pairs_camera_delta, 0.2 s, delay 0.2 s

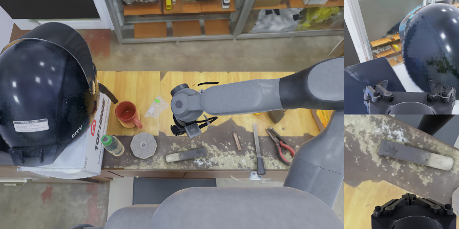R 40 79 918, 0 35 94, -90 42 -15, 2. L -555 18 584, 39 -49 78, 88 45 -16, 89. Camera 926, 0 -34 -94

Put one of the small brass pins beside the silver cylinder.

R: position x=+8 y=-56 z=+18 rotation rx=+0.6 ry=+3.9 rz=+11.5 grip=-1
